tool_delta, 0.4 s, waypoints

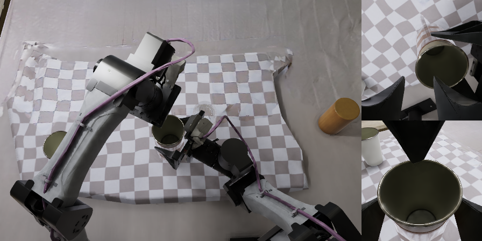R -47 732 280, -86 -1 51, 51 0 86, 86. L -74 667 299, 19 94 28, 88 -3 -48, 40. Camera 855, -2 92 40, 100 2 0

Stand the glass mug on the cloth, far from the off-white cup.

R500500500500500500501 L499497502504501499500
